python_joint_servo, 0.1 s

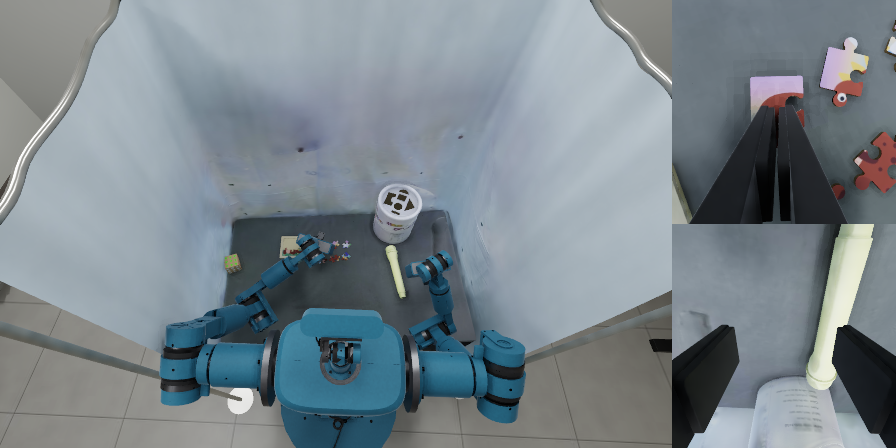R joints 129 -100 64 112 7 -136 22, 417 -300 123, 26 5 -96, -19 98 0, 54. L joints -116 -102 144 -88 0 92 -37, 562 98 33, 40 -14 -91, -31 -95 1, 2. Camera -124 6 1382, 51 2 -86, 4 -100 0
right.servo_j([2.256, -1.742, 1.122, 1.953, 0.123, -2.381, 0.382])
right.gripper.move(0.054)
left.servo_j([-2.018, -1.772, 2.505, -1.534, 0.007, 1.606, -0.651])
left.gripper.move(0.002)

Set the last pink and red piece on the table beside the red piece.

left.servo_j([-2.019, -1.752, 2.524, -1.506, -0.025, 1.563, -0.648])
left.gripper.move(0.000)
